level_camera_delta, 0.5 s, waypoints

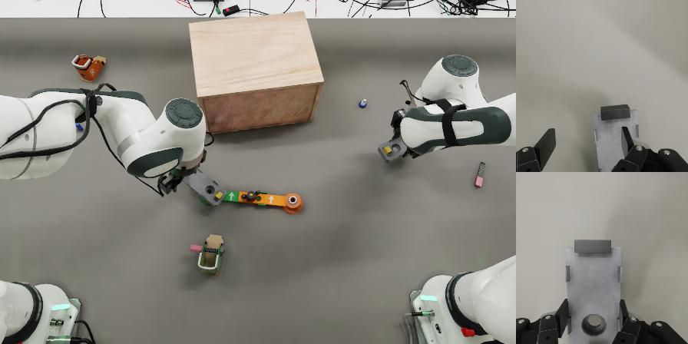R 433 949 498, 3 100 -1, 38 -2 -92, 56. L -186 942 385, -17 99 1, 65 10 75, 74. Camera 1028, 2 92 40, 100 -2 0

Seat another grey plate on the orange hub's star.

R442496457498487497460 L429490496495510494501
